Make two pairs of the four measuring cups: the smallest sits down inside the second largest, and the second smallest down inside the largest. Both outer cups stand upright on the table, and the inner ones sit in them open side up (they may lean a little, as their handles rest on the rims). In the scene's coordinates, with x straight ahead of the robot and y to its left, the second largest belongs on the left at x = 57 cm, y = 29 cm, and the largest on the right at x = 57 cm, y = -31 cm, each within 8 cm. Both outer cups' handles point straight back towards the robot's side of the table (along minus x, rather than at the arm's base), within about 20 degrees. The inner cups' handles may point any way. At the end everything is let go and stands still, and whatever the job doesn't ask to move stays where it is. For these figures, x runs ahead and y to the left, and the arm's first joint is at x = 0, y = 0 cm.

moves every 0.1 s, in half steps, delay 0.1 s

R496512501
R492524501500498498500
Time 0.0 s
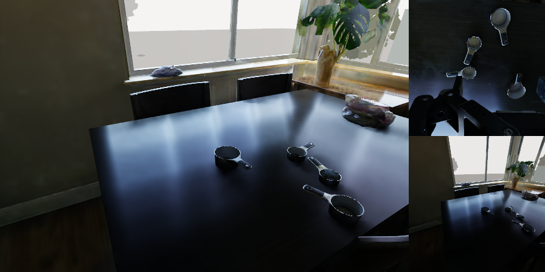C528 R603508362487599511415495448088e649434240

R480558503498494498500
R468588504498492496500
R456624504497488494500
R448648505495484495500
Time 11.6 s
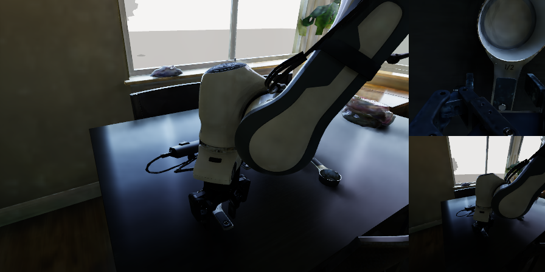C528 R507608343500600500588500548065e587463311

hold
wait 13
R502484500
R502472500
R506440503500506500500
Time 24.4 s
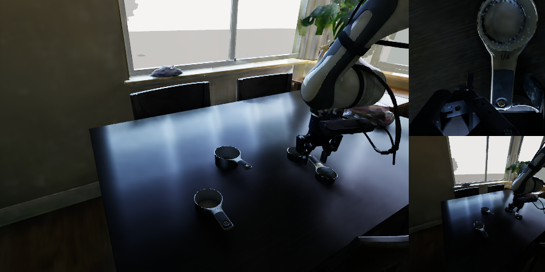C528 R588608404500600499401500484058e602462321

R500500500502498500460
R502500498500498500460
R502500498500498500465
R501498496500498500473
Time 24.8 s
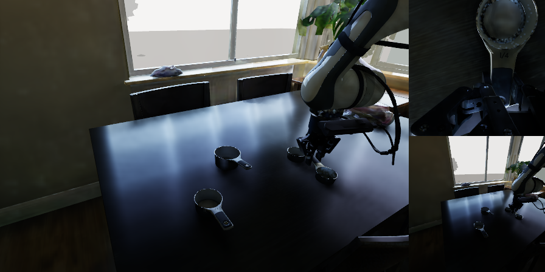C528 R588608404500600500401500484027e602463321

R501490496500498500474
R501480496500498500474
R501454496
R501428496
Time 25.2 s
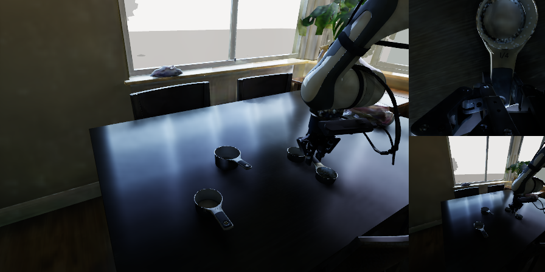C528 R588608405500600500401500484027e602462321

R503394496
R506370487
R510380481
R509400477
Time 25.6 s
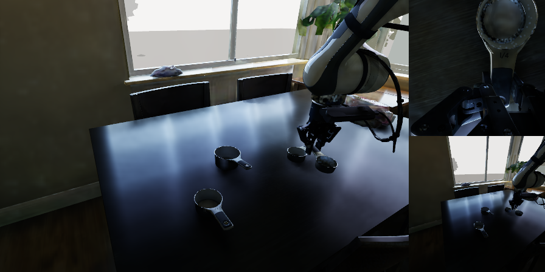C528 R587597407498600502401499483027e604457317

R511436472495500495490
R511464474495502495490
R511482476495502495490
R511488478495502495490
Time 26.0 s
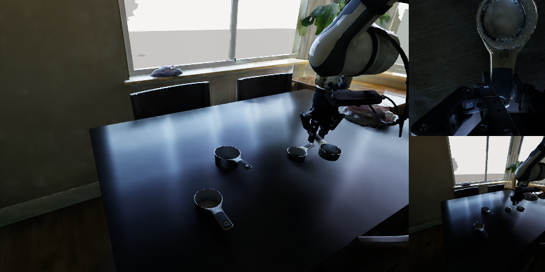C528 R587589407497600501402498482027e607452313

R512486480497502494490
R510486485497502494490
R508484487497502494490
R505486489
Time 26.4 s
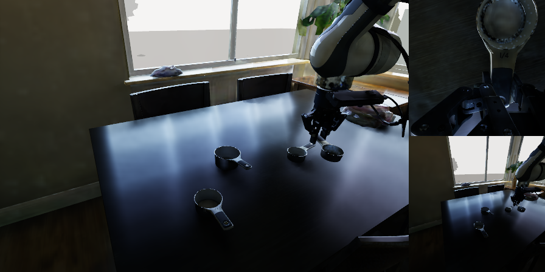C528 R588588405499600500402499483027e607452312

R501490494
R501496496
hold
hold
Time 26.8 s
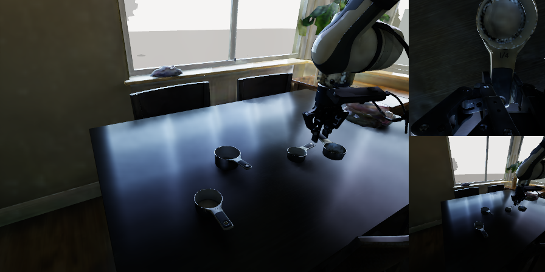C528 R588586404500600500401500483027e607450311

R500504502
R499502504
R499502504
R499502504
R499502504
R499502504
R499502504
R488502500
R475502495
R443500479504500501490
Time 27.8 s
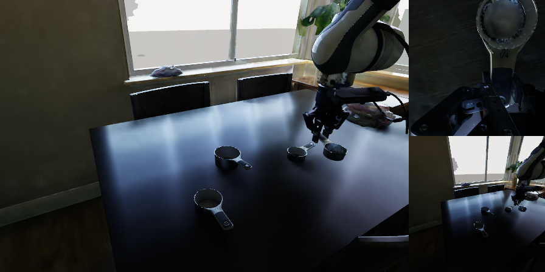C528 R588587403500600499401500483027e606450311

R413500467
R379500449508500501490
R357498436508500503490
R345496427510500503490
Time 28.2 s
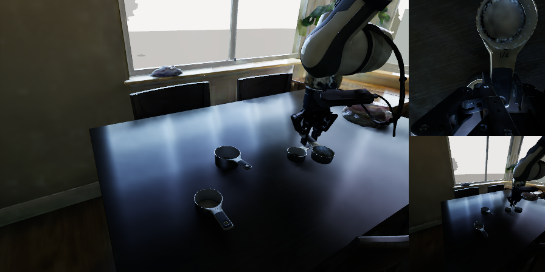C528 R575587399501600501401501483027e603450308

R345492425510502503490
R347490427510502503490
R352490428510502503490
R352492430509502505490
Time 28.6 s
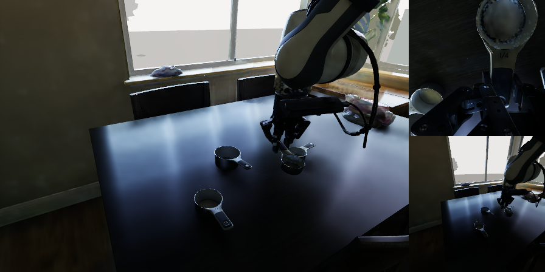C528 R550587388500600505402501483027e595450302

R350492434509502505490
R360494445509502505490
R371498456508502503490
R404506474506502501490
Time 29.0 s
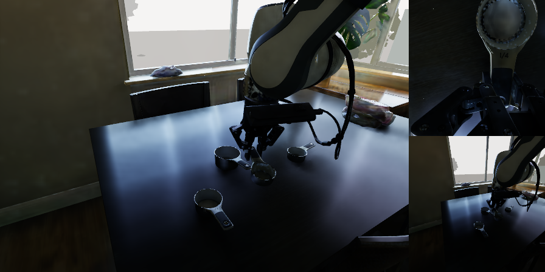C528 R528584376499600509402500483027e589450296

R430510487
R462512501
R483512508
R493510511
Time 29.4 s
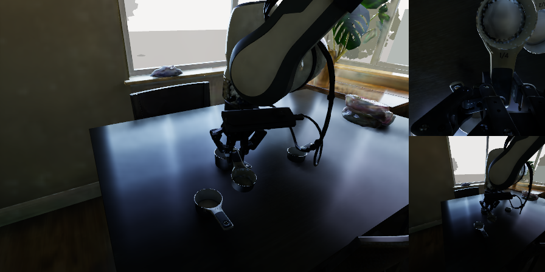C528 R518584371498599511401500483027e586452294

R495508509
R497508508
R497508508
R499508508
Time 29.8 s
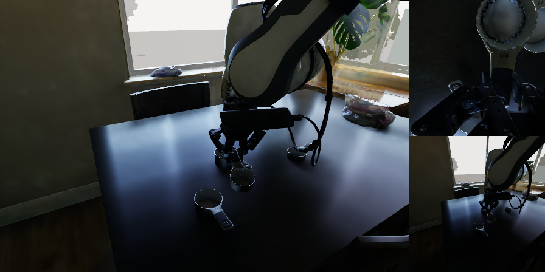C528 R518584372498599512401500483027e585453294

R499506506
R501504504
R500500502
hold
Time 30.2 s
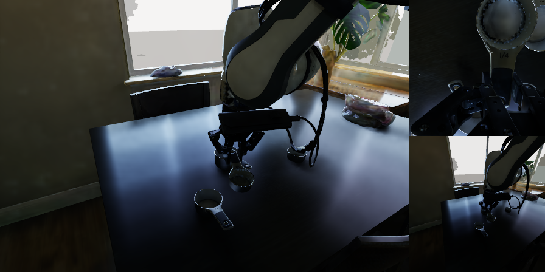C528 R517586373499599511401500484027e584454294

hold
R499498496
R499498496
R499498496
R499498496
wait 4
R488498502
R474498503
R435498510
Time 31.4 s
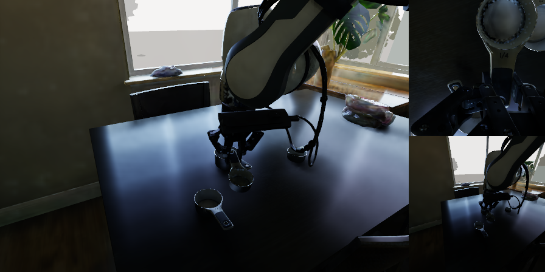C528 R517585373498599511401500483027e584454295

R402502519
R390520524
R390540526
R420570524
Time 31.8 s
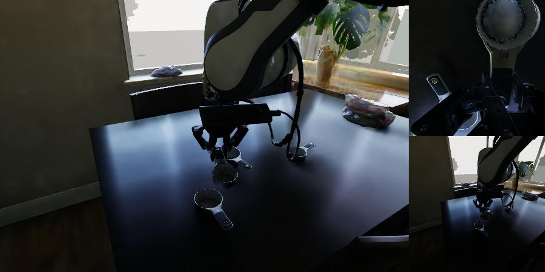C528 R506583373498599510401499483027e581458296

R448590519
R470596514
R479592513
R479574513
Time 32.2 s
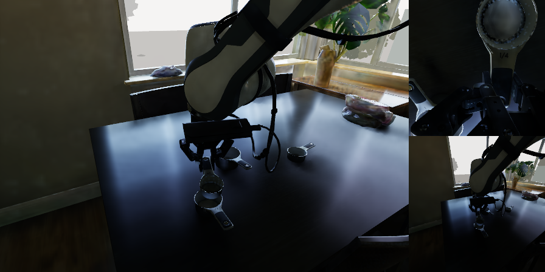C528 R500594375500599510401502483027e575467299

R479562511
R481544510
R481534508503500506490
R483522506503500506490
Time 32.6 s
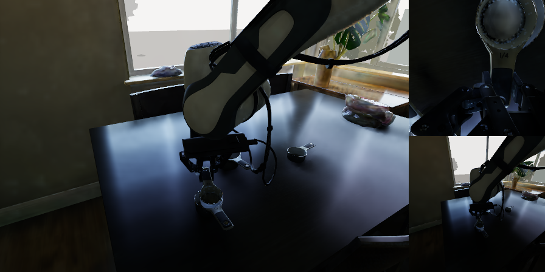C528 R500602375501599510401503483027e572472301

R483516506503500506490
R484512504501500506538
R484512504501500506538
R484512504501500506538
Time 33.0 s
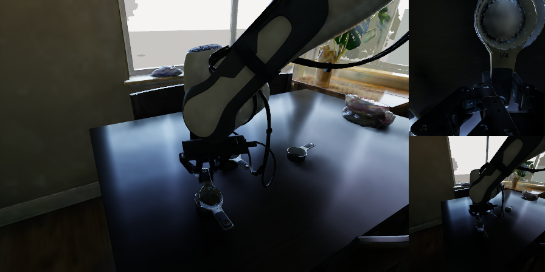C528 R499602376500599511401502483031e572473301

R486512504501500504529
R488514502501500504521
R490512501501500504512
R494508501
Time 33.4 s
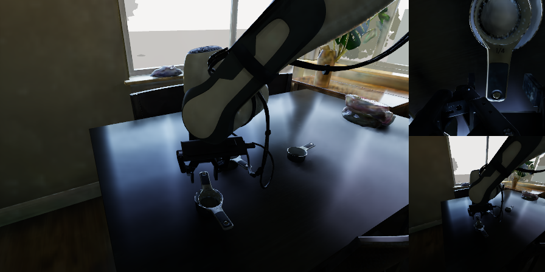C528 R498603376499599511401501484063e571474301

hold
hold
R500496500
R502496498
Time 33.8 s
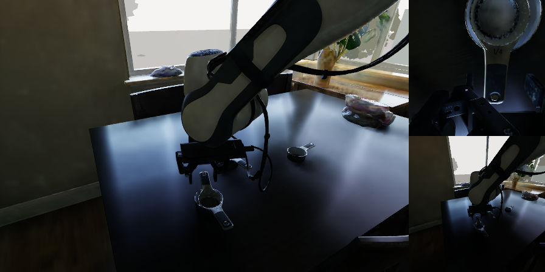C528 R497604376498599511401500484065e571475301

R502496498
R504498498
R504498498
R504498498
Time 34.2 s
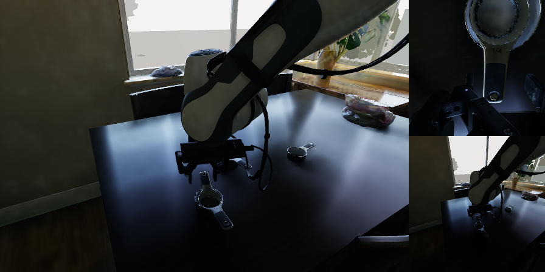C528 R497604376498599511401500483065e571475301

R504498498
R504498498
R504498498
R504498498
R504498498
R504498499
R504498499
R504498499
R504498498
R502498498
R502498498
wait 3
R500490500
R500482500
R506462501
R513446504498496498500
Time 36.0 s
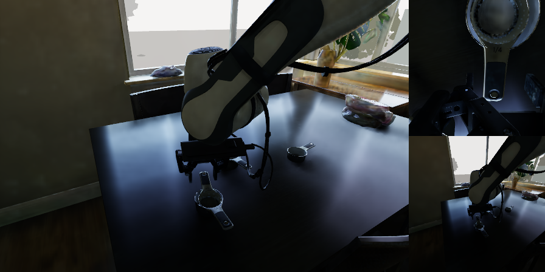C528 R497603376497599512401499483065e571474301

R538444515496488497500
R562448528493480495500
R601466548489468495506
R629480566485458494506
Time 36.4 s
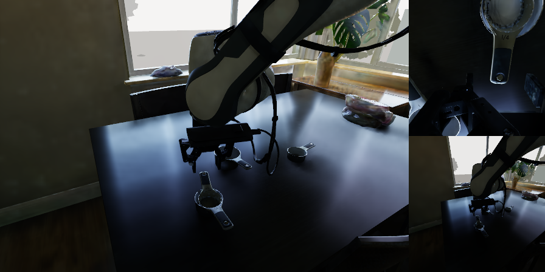C528 R502595379498599511403500477065e575469301

R638494569483454496508
R634500568483454496500
R601506550486462498500
R571510533490470497500
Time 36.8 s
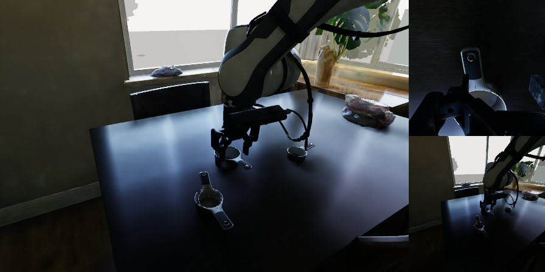C528 R523594391500600504410501457074e583465308

R532510512492480499500
R508510501496488499500
R496506497496492501500
R494504499
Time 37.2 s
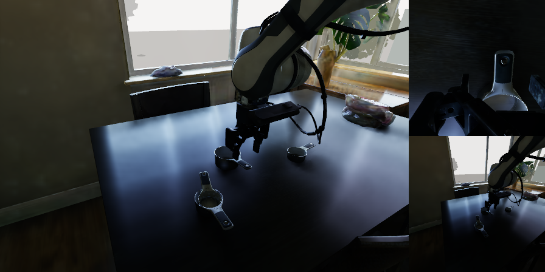C528 R530595394500600501414501449074e587465312

R498504502
R501504506
R501504506
R501502508
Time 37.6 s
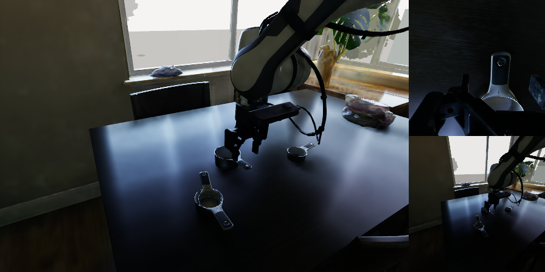C528 R529595393500600500415500448074e587465312

R501502508
R499500508
R497500506
R495502505
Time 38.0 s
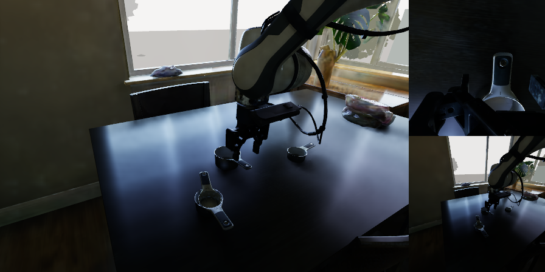C528 R530595393499600499415499447074e588465313

R497504504
R498504502
R500506502
R500504502
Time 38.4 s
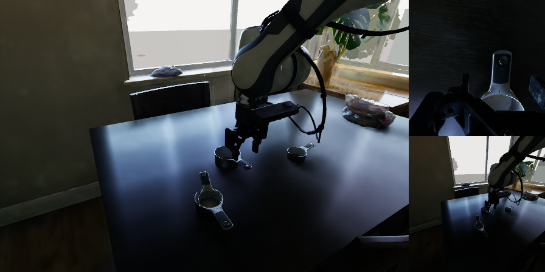C528 R529595393500600499415499447074e588465313

R496514501
R494524499
R494536499
R492546499
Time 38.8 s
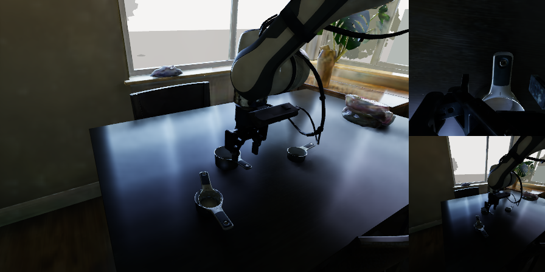C528 R529597393500600499415500447074e587466314

R490540501
R490532503
R491518505
R491506505
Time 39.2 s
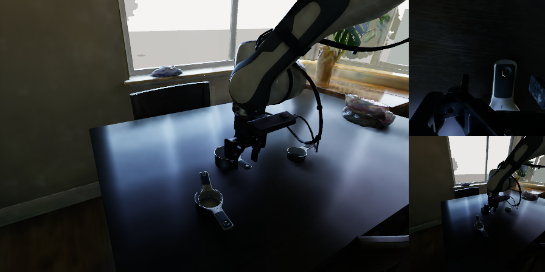C528 R529603392501600498416500446074e586469315

R491500505
R493498505
R493498505504502501460
R494500503504502501460
